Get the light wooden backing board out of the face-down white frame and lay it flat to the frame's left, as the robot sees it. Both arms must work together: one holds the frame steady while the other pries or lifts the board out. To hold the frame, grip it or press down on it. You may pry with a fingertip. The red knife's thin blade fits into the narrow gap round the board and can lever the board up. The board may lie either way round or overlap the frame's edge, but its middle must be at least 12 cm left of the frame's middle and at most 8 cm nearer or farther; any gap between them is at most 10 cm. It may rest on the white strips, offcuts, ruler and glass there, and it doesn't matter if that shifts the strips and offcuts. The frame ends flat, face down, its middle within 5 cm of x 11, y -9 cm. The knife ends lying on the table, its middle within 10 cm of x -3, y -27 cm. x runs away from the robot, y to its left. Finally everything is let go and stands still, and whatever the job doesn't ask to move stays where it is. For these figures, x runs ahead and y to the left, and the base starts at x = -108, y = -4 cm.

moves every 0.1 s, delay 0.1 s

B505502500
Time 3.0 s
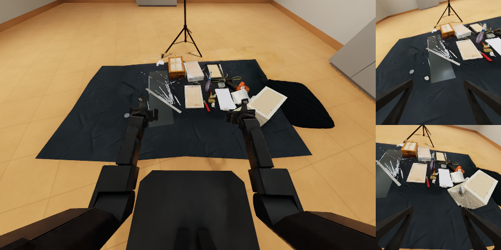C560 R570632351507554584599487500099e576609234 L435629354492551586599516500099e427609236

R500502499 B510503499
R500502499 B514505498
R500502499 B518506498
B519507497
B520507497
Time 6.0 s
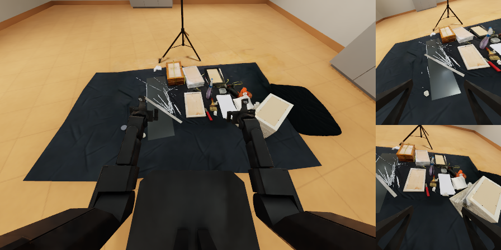C560 R571631346508554584599487499100e575608228 L435628350493551586599516499099e427608232

B520507497
B520507497
B520507497
B520507497
B520507497
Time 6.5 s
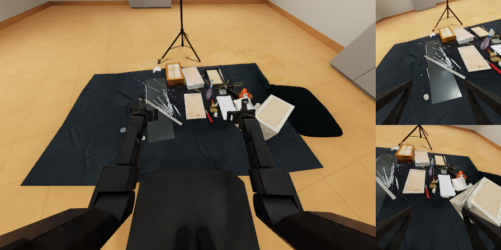C559 R575629352507554584599487500100e582606234 L439626354492551586599516500099e433606236

B519507497
B519507497
B519507497
B519507497
B520507497
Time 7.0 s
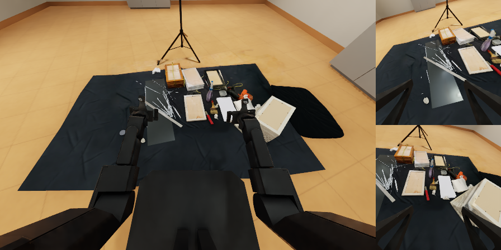C559 R575633351508554584599487499100e580610233 L440630355493551586599516499099e431609236

B520507497
B520507497
B520507497
B520507497
B519507497
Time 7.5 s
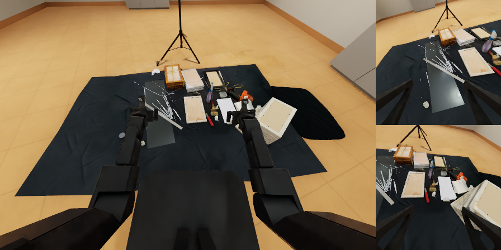C560 R573630349508554584599487499100e578608232 L437628353493551586599516499099e429607235

B519507497
B519507497
B519507497
B520507497
B520507497
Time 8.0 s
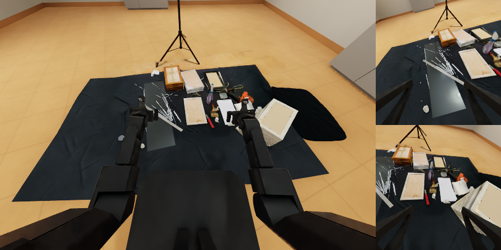C560 R576630348508554584599487499100e581608230 L441628352493551586599516499099e432607234

B520507497
B520507496
B520507497
B519507497
B519507497
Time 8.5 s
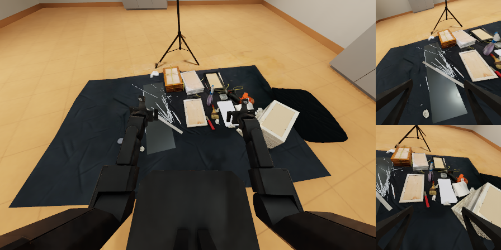C560 R575629349507554584599487500100e581607231 L439627351492551586599516500099e432606233

B519507497
B519507497
B520507497
B520507497
B520507497
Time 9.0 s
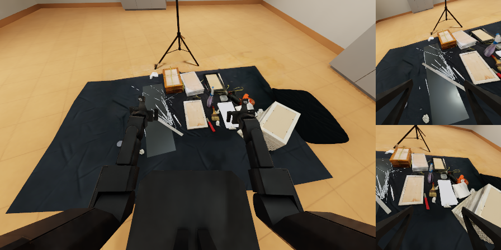C560 R573628351507554584599487500100e579605234 L437625353492551586599516500099e430605235

B520507497
B520508497
B519508497
B519507497
B519507497
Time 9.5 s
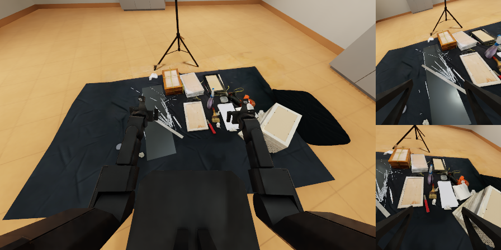C559 R574629353507554584599487500100e580607235 L438627355492551586599516500099e431606236

B519507497
B520507496
B520507497
B520507497
B520507497
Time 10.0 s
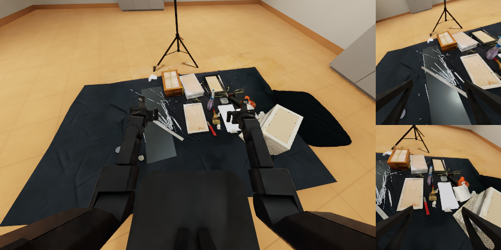C560 R572629350506554584599487501100e579606232 L436626351491551586599516501099e430606233

B520507497
B519507497
B519507497
B519507497
B519507497
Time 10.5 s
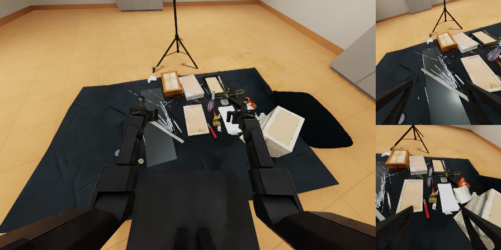C560 R574630349508554584599487498100e578607231 L438628353493551586599516498099e430607235

B520507497
B520507497
B520507497
B520507497
B519508497
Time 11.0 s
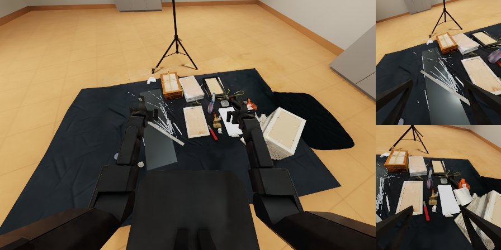C560 R574628348508554584599487499100e579606230 L438626351493551586599516499099e430605233

B519508497
B519508497
B519507497
B520507497
B520507497
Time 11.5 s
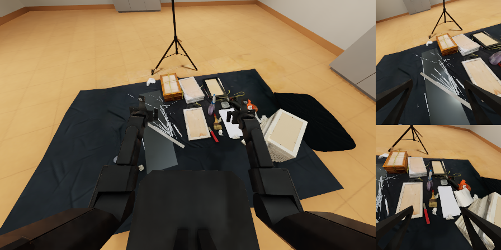C560 R576628352508554584599487499100e581606234 L440626355493551586599516499099e432605237

B520507497
B520507497
B520507497
B519507497
B519507497
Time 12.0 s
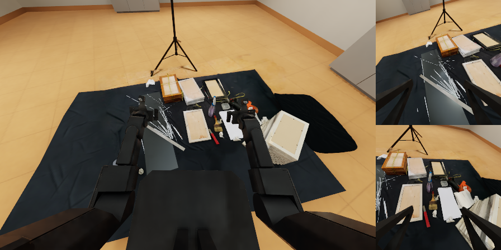C559 R575629350508554584599487499100e580606232 L439626353493551586599516499099e431606235

B519507497
B519507497
B520507497
B520507497
B520507497
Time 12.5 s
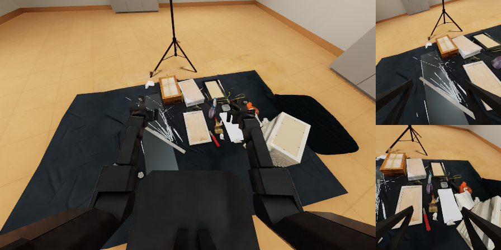C560 R577627355507554584599487500100e584604237 L442624357492551586599516500099e435604239

B520507497
B519507497
B519507497
B519507497
B519507497
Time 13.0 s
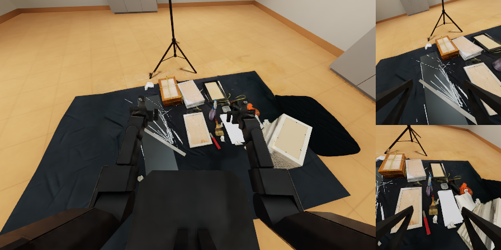C560 R573629349507554584599487500100e579606231 L437626351492551586599516500099e430606233

B520508497
B520508497
B520508497
B520507497
B519507497
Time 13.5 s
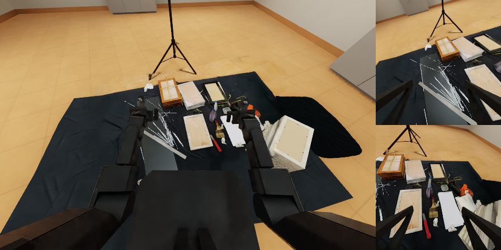C559 R577627351508554584599487499100e582605233 L441625354493551586599516499099e433604236

B519507497
B519507497
B519507497
B520507497
B520507497
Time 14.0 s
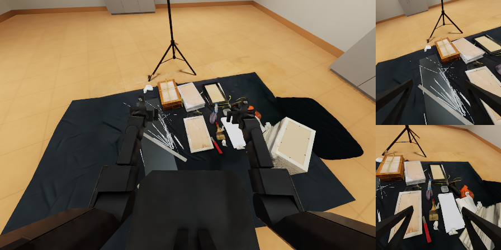C560 R577631350507554584599487501100e584608232 L441628351492551586599516500099e435607233

B520507497
B520507497
B519507497
B519507497
B519507496
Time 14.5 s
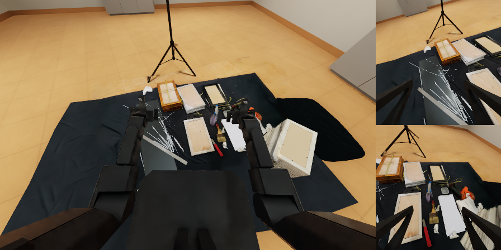C560 R573628351507554584599487500100e579606234 L437626354492551586599516500099e430605236

B519507497
B519507497
B520508497
B515506498
B510504499
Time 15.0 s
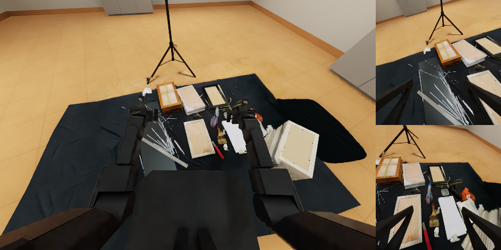C560 R575630348508554584599487499100e580607230 L440627352493551586599516498099e431607234

B506503499
hold
hold
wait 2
R497500501e501500501
R491498504501497501500e503499504
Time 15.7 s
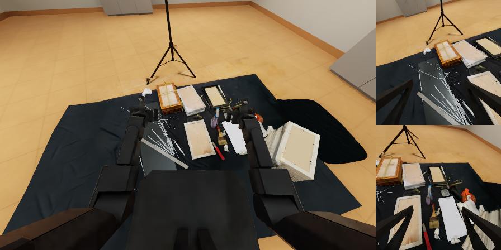C560 R575630348508554584599487498100e580607231 L439627352493551586599516498099e431606234

R480496508503494502500e506497507
R471493512504491503500e511495513
R464493514504489503500e515493518
R460494513504488503500e517491520
R454498509503486504500e518490522
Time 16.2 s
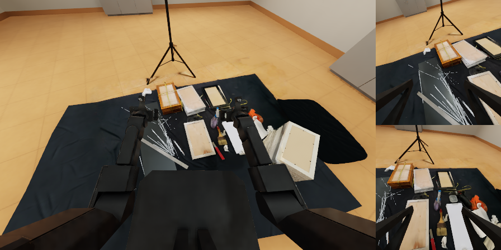C560 R562627353494548587599493511100e584605236 L439627352493551586599516498099e431606234

R452502504503485504500e520488524
R454507500502485503500e521485525
R456514494499485502500e522483526
R462520488497486502500e521482527
R468525483496486501500e521480526
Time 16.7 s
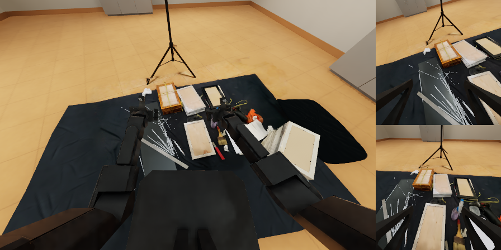C560 R537628353467542585594503535100e593599247 L439627352493551586599516498099e431606234

R479533478495488499500e521479524
R490538475493490498500e520478524
R501543471492492497500e520477522
R514545471492495495500e519477520
R525548470491496493500e518477519
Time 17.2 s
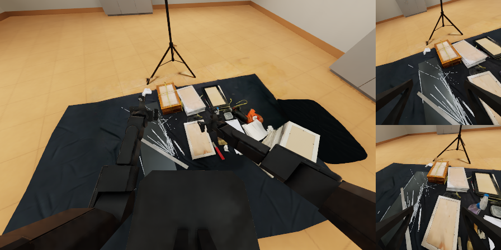C560 R527643341452548573586511550100e602589258 L439627352493551586599516498099e431606234

R534547469491498492500e516478516
R544544471491500491500e516478514
R550540472492501490500e515479512
R554535475493502489500e513481510
R554530476494503490500e512483508
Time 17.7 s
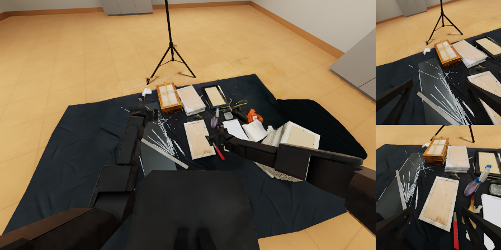C560 R543664326457564564587510549100e609579265 L439627352493551586599516498099e431606234

R552525479495503491500e510485506
R548520482495503491500e509487505
R543514487497503492500e507489504
R533508492498502494500e506491503
R522506495499501496500e504494502
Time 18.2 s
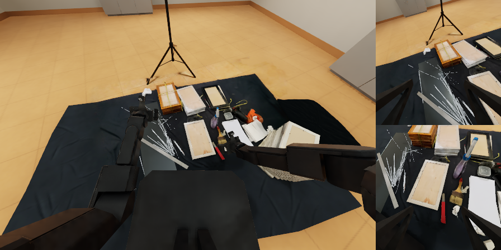C560 R564674316468573560590503544100e613573268 L439627352493551586599516498099e431606234

R512502500e502497501
R507501501
R505500502
R505500502
R505500502
R505499502
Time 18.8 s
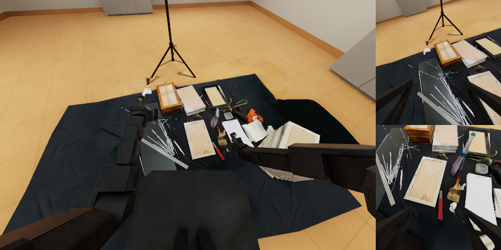C560 R567675315470574560590501543100e614572268 L439627352493551586599516498099e431606234

R504500501
R503500500
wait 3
L502500501e500500501
L508499503501501498500e499499503
L516497505501503495500e499499505
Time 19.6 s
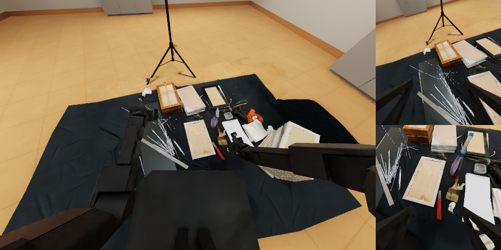C560 R568675315471574561590500543100e614572268 L439627352493550586599516499099e431606235

L526496508502505493500e498498509
L531492512503505492500e497497513
L537493513502507490500e496496517
L541495512501508489500e495495518
L544497510501507489500e494494520
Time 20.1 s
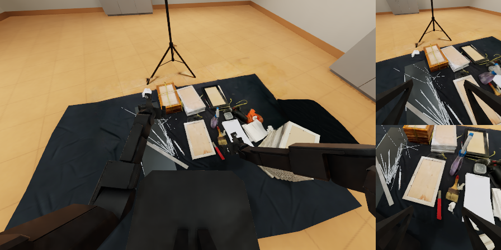C560 R568675315471574561590500543100e614572268 L455624356509547588600498490099e430606239

L549498507500508487500e495494521
L552500504498509487500e495493522
L551502502496509487500e495492524
L551504498495509487500e495490526
L549507495493508488500e495490526
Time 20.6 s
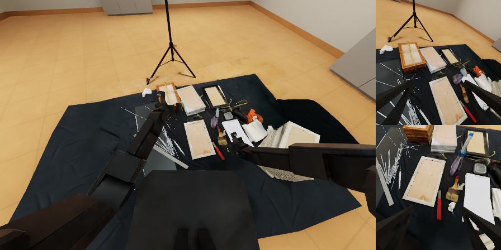C560 R568675315471574561590500543100e614572268 L482623357534544583593470477099e429603249

L548513489491508490500e496489525
L545517486489508491500e496488526
L541521482487507492500e496488526
L534525481486506494500e497487525
L529528477485505496500e497487524
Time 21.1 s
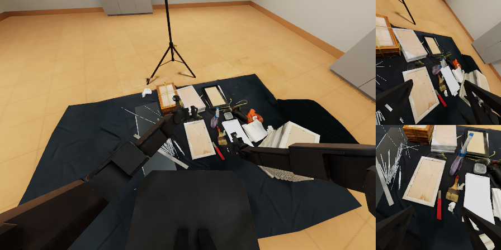C560 R568675315471574561590500543100e614572268 L509630348556550566579443476099e428597262

L522532475485504498500e497486523
L516535472484504501500e497486523
L508538471483502503500e498486522
L502537471484501504500e498486520
L496537471484501506500e498486519
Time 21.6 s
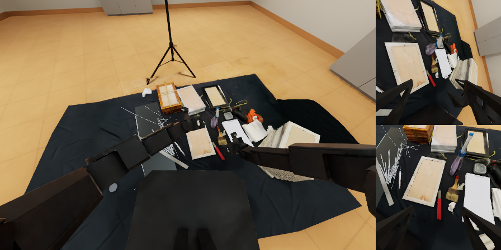C560 R568675315471574561590500543100e614572268 L518645333561564547575435490099e428591272

L489537471485501507500e498486518
L485535474486500508500e498487516
L480533475487499509500e498488514
L478529478488499509500e499489513
L477526480489499509500e498489512
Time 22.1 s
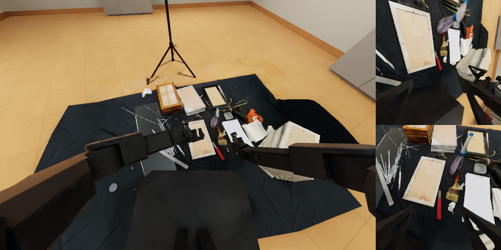C560 R568675315471574561590500543100e614572268 L515662315553581525582443509099e428586279

L476522485491498509500e499490511
L477519488493498508500e499491509
L480515491495499506500e498493507
L482511495496499505500e498494505
L486507499498498504500e498496503
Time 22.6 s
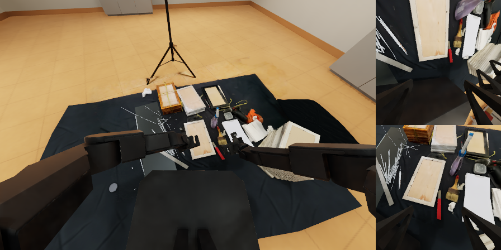C560 R568675315471574561590500543100e614572268 L508670307545588514587453518099e428583283

L491503504e499497502
L494501504
L495501504
L495501504
L495501503
L496501502
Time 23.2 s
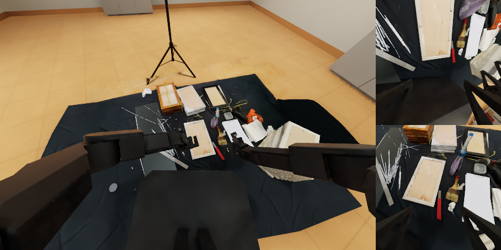C560 R568675315471574561590500543100e614572268 L506671308543589515587455519099e428582283

L498501501
hold
hold
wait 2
R500507500e500507500 L501507499e500507501
R500514500e500514500 L501514500e500514501
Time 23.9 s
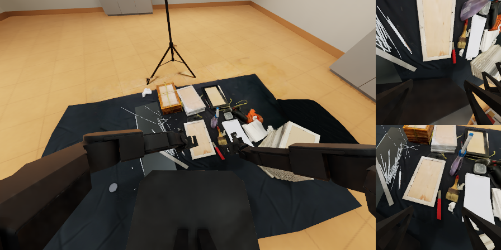C560 R568675315471574560590500543100e614572268 L505671308542589515587455519099e427582284

R501520501e501520501 L499520498e499520501
R495526498e500527500 L504524497e500527500
R496533498e500534500 L506529497e500534500
R497538498e500538500 L505535497e500538499
R499540499e501541500 L503538497e499541500
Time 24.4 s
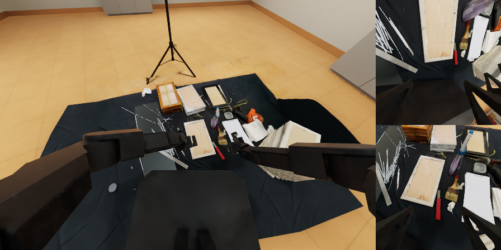C559 R573675319472574561591500542100e616572272 L506672313541590516588456519099e430581287

R496542498e501543501 L503541495e499545500
R493541498e503544503 L505541493e498547502
R495541499e505544504 L505541494e496548504
R497540499e508545504 L504540495e493549505
R497541499e511546505 L504540495e491551507
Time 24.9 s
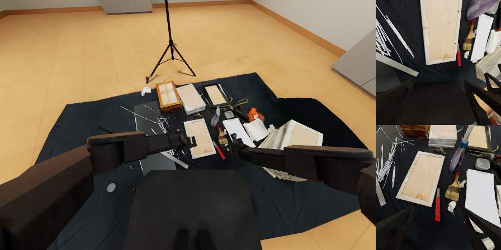C559 R571684320471574560590500544100e613579272 L504681313541590517588456521099e431588283

R496541498e513547507 L504541494e489553509
R495534498e515541508 L504534494e487548510
R495534498e518541509 L504534493e485550512
R495529498e519537509 L505528494e484545512
R495526498e519534510 L505525494e484542513
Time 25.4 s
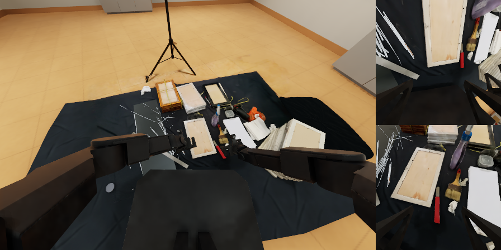C560 R570683317472574561591499542100e610578267 L503680310541590516588456520099e431585280

R494529497e519537510 L506529493e484546513
R492527496e518536509 L508525494e485544512
R495532497e519539509 L506529495e484547513
R494528498e519536509 L506527494e484544513
R496532498e519540510 L505531494e484548513
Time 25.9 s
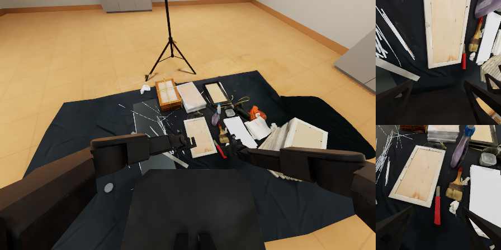C560 R569683315472574561590500543100e609578265 L502680308541590516588457520099e430586279

R496529498e519536510 L506527494e484545513
R497526498e519533510 L505525494e484542513
R495529498e520537510 L506528493e484546513
R492527497e518536509 L508524494e484544512
R495531498e519539509 L506529494e484547513
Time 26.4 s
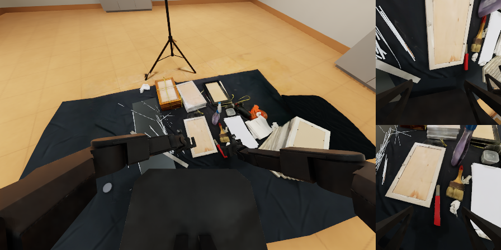C559 R574685319472574561590499543100e614579270 L507682313540590516588457520099e435587283

R495528498e519536509 L507526494e484544513
R496532499e519540510 L506530494e484548513
R496528499e519536510 L506527494e484545513
R497525499e520533510 L505525494e484542513
R495529498e520537509 L506528494e484546513
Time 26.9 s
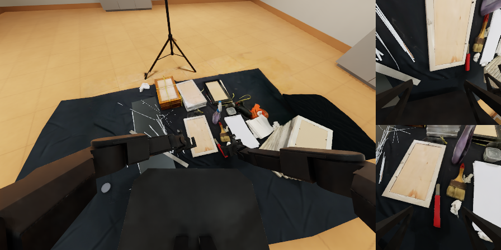C559 R574684315472574561591499542100e614579266 L507681309541590516588457520099e435587279

R491527497e518536509 L507525494e484544512
R495531498e519539509 L506529495e484547513
R496528498e519536509 L507526494e484544513
R496532499e519540510 L505530494e484548513
R496529498e519536510 L506527494e484545513
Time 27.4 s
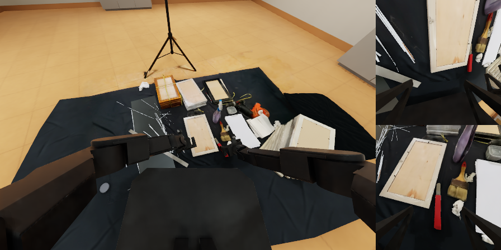C560 R569684316471574561590500543100e610579267 L503681310541590516588457520099e431586280

R498526498e520533510 L505524494e484542513
R495523497e520531509 L506522493e484540513
R492522496e518531509 L508520494e485539512
R496521499e518529509 L507519494e485537512
R499521500e517528509 L504519497e485535512
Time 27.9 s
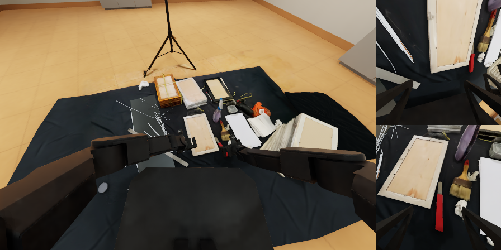C560 R570684316471574560590500544100e613579267 L506681308541590516587457521099e433587279

R498522499e516528508 L504519498e486534512
R497522498e515527507 L505518499e488533511
R497521498e513527507 L505518497e489532510
R497521499e513526506 L505518497e489531509
R498521499e512526506 L505518498e490530508
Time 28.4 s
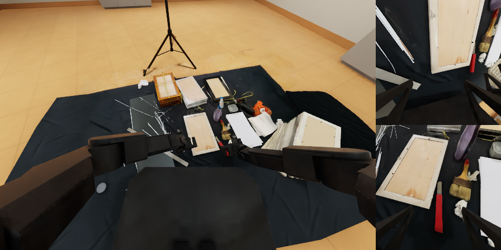C560 R569680316471574561590500543100e612576268 L505677309541590515588457521099e430585282

R497521499e510526505 L505518498e492530508
R497521498e509525505 L505518498e492529507
R497521498e508525504 L505519497e493528506
R497521498e507524503 L505519497e494527505
R497521499e506524503 L505518497e495526504
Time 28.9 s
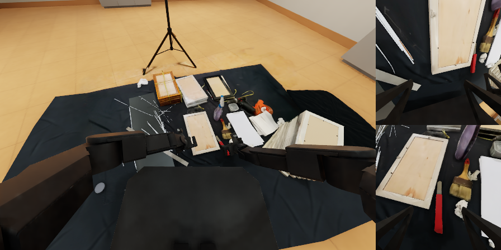C560 R565678316471574561590500543100e610575268 L501676309541590515588457521099e426584282

R498522498e504523503 L504518498e495525503
R498522498e503523502 L505518498e496524503
R498522498e503523501 L505518497e498524502
R497521498e502522500 L505518497e498523501
R497520499e501521500 L504518497e499522500
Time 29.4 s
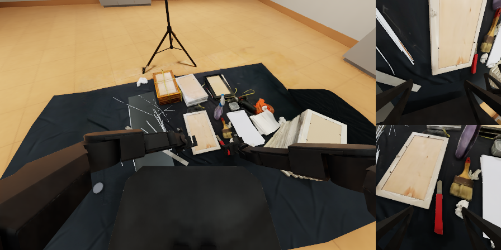C559 R569675316471574561590500544100e615572269 L505672307541590516587456521099e429581281

R498519498e500519500 L504516497e499520499
R498516498e500516500 L504513497e499517499
R499513498e500513500 L504510498e499514499
R502509499e502509500 L501508497e499510500
R496504499e502506501 L504505494e498508501
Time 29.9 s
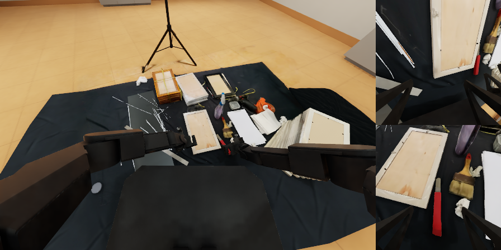C559 R569676318472575561591499542100e613572270 L502672312541590516588457519099e426581286

R494503499e502506502 L505503494e498508501
R494503498e502506502 L505503494e498508501
R494503498e502506502 L505503493e498508501
R495502498e503505502 L504503495e498507502
R498502499e504504502 L503501497e497506503
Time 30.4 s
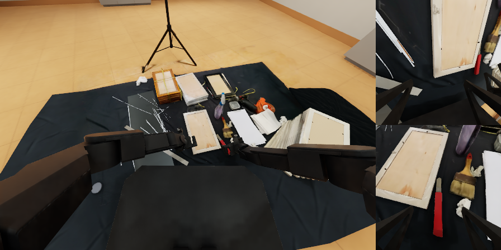C559 R568676318472574561591500542100e612572270 L503673311541590515588456519099e427582286

R500501500e504503502 Le497505504
Re504503502 Le496505504
Re504503503 Le496505504
Re504503503 Le496505504
R501506503500499500460
R502511506500498500460
R503514506500499499460
